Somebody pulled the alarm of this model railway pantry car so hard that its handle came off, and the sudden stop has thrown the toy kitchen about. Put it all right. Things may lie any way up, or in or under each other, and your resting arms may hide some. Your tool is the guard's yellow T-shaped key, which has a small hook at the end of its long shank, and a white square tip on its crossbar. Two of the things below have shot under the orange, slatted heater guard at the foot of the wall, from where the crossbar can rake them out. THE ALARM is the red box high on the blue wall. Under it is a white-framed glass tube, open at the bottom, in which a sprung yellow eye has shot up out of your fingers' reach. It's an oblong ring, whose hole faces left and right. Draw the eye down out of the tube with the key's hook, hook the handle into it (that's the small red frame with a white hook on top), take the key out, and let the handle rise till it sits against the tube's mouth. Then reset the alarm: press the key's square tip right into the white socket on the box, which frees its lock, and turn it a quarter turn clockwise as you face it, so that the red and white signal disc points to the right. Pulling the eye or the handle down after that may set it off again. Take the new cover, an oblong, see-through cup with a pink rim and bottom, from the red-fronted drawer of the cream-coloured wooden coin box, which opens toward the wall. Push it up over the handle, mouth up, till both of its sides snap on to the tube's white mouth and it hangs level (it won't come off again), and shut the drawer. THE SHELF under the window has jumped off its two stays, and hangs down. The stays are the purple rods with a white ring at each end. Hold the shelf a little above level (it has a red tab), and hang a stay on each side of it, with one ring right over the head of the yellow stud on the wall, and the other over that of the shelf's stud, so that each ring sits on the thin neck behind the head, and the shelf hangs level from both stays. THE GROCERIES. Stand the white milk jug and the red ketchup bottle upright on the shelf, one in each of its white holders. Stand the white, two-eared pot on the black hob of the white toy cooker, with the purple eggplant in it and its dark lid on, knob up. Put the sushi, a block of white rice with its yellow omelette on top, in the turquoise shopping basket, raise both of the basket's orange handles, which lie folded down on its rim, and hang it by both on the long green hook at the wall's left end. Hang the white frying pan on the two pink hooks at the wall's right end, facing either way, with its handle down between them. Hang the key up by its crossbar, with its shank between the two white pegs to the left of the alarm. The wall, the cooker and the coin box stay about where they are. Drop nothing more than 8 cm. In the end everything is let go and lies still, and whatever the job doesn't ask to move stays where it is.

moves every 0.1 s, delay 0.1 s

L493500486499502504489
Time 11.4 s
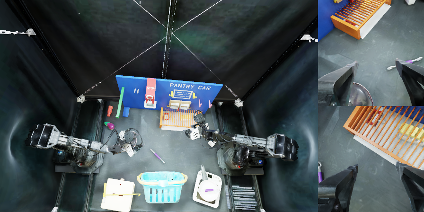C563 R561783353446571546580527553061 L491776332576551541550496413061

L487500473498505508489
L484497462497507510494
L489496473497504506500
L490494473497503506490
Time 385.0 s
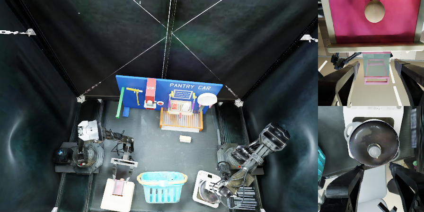C563 R591773262502600500597498475040 L463780272486512402599502486057

L499500496
hold
hold
hold
L500500500500501499460
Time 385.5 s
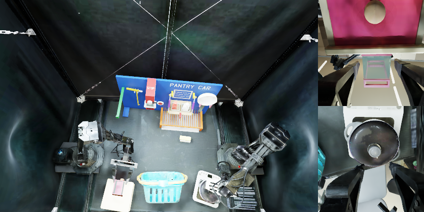C563 R591773262502600500597498475040 L463781271486512402599502486057

L499500500500501499460
L500500500500500499460
L500500500500500500460
L500500500500500500460
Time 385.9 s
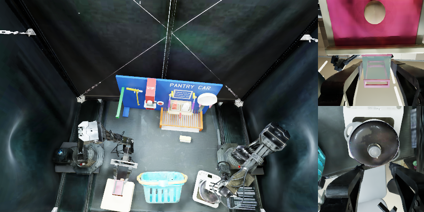C563 R591773262502600500597498475040 L463781271486512402599501486044

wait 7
R492495503497495503500 L503487507500497500490
R483490505495489506500 L505474513500493500490
R483491505495491506500 L505475514500493500490
R481489505494490508500 L510487523500487500490
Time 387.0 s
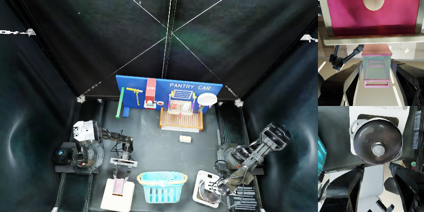C563 R587771264498600496599501484040 L464775273490513401600501490044

R478487506493487509500 L514497531499482500490
R482489505494491507500 L512500527499485501490
R481489506494491507500 L513501529500483500490
R478487505493487509500 L514502532500481500490
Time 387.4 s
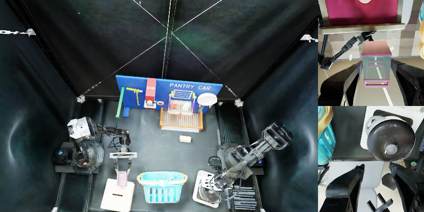C563 R582768265492599488600508499040 L467774282507512401600501507044

R481489505494491507500 L512501526500485500490
R480489505493491508505 L513502529500484500490
R478487504492487509505 L514502532500482500490
R481489505494491508500 L511502527500485500490
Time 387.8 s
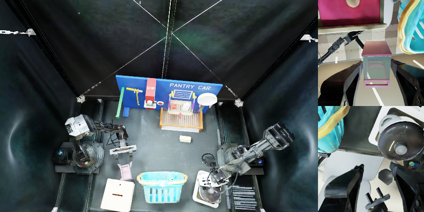C563 R575765267486597478597517514044 L472775292527513404596501527044

R479489505494491508500 L512502530500484500490
R478488504493488509500 L514502532500482500490
R481490504494492507500 L511501527500485500490
R479492506493491507500 L512501530500483500490
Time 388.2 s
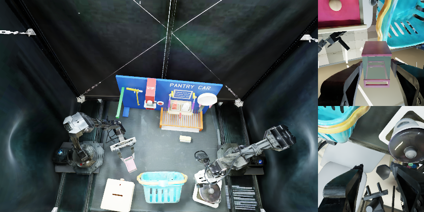C563 R569762269481593470593527524044 L476776302544513411589501545044

R477491505492487509500 L513502534500481499490
R480493505494491507500 L511502528500485500490
R479493505494492507500 L512502531500484500490
R477493504493487508500 L514503533500482500490
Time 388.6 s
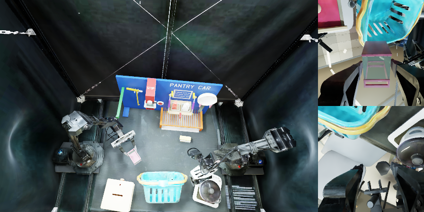C563 R564761270479589460586536535044 L480776311559513420580500560044

R481494504494491507500 L511503528499485500490
R479495506493492507500 L511503531499483500490
R477495504492488509500 L513504535499481500490
R481495505494491507500 L510504529499485501490
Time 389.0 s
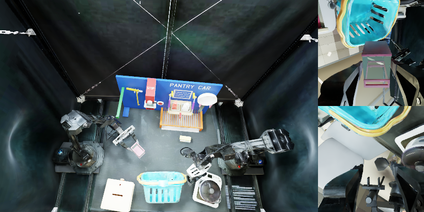C563 R558760271478584451578545544044 L484777320572513432569500572044

R479496506494491507500 L510504531499484501490
R477495505493487509500 L513504535499481501490
R481496505494491507500 L510504529499485501490
R480496506493491507500 L510505531499484500490
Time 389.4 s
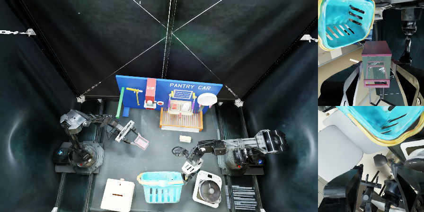C563 R552759273479579442567555551044 L488778330583514447554500584044

R477496505492488509500 L512505536499481500490
R481497505494491507500 L509504530499484500490
R480498506493491507500 L509504532499483500490
R477498506493487509500 L512505537499481500490
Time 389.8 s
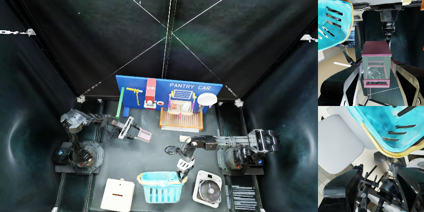C563 R545760275482572433554564555044 L492779341593513465536500593044

R482498505494491507500 L509504529499485501490
R481497506493491507500 L509504531499484501490
R478498506492487509500 L511504536499482500490
R481498505494490508500 L509504528499486500490
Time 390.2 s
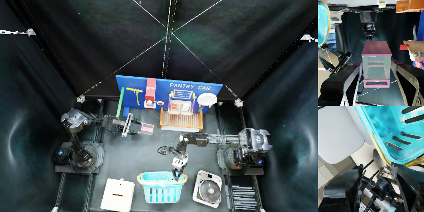C563 R539761277488565425539573556044 L495780353598514485515500599044

R481499506494491508500 L508503530499491500490
R479499506493488509500 L507502536500494500490
R482498505494490508500 L505501534500495500490
R482498507493491508500 L503500534500496500490
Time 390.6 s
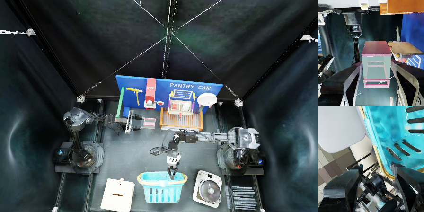C563 R534763278493560420528578556044 L497781360599514492508500600044

R482497506493490509500 L503499531
R482498506493490508500 L502499530
R487495504496494506500 L501499522
R489496503496495506500 L501499519
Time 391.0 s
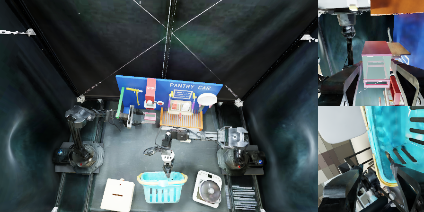C563 R528765280499554416516583553044 L498781369599514494506501600044

R490495503496495506500 L501499518
R490495503496495506500 L501499518
R491494504497496506500 L500498517
R492494503497497505500 L501498515
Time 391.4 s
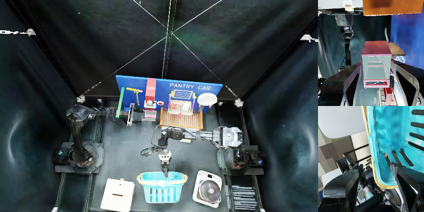C563 R526766280503551414508585551044 L498781373599514494506501600044

R492494503497497505500 L501497515
R492494503496497505500 L500498515
R493493503497497505500 L500498515
R494492502498498504500 L500498512
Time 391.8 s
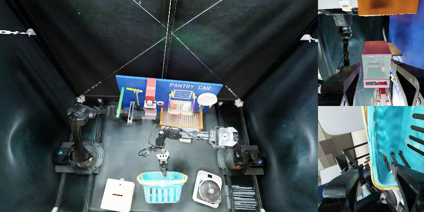C563 R524766281505549413505587550044 L499781375599514494506501600044

R496491501498499504500 L500497508
R497492501498500504500 L500497507
R498491501498501504500 L500497506
R498492501498501503500 L500497507
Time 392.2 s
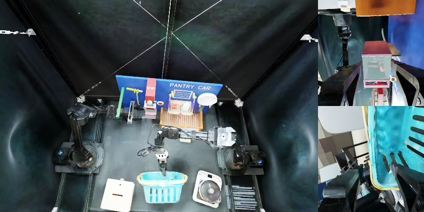C563 R523766281506549413503587549044 L499781376599515494506501600044

R498492501499501503500 L500497506
R499493501 L500498506
R500493501 L499499504
R500494500
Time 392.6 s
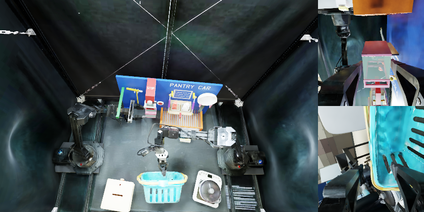C563 R523766282505548412502588548044 L499781378599514494506501600044

R500496500
R500497500
R500498500
hold
